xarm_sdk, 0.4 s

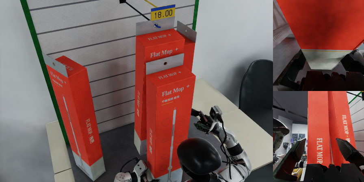R 234 -106 407, 15 78 61, 98 -18 -2, 81. L 235 58 109, 2 -97 -26, -100 -2 0, 74. Camera -360 359 1104, 74 -28 -61, -38 -93 -3
right.set_servo_cartesian([234.2, -105.8, 407.3, -1.7, -52.2, -99.1])
right.set_gripper_position(846)
left.set_servo_cartesian([235.2, 58.5, 108.6, -179.1, -75.0, -89.5])
left.set_gripper_position(768)

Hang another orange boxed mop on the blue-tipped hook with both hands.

right.set_servo_cartesian([237.9, -77.1, 406.5, -1.6, -52.3, -97.9])
right.set_gripper_position(850)
left.set_servo_cartesian([235.1, 58.5, 108.5, -179.2, -75.0, -89.4])
left.set_gripper_position(610)
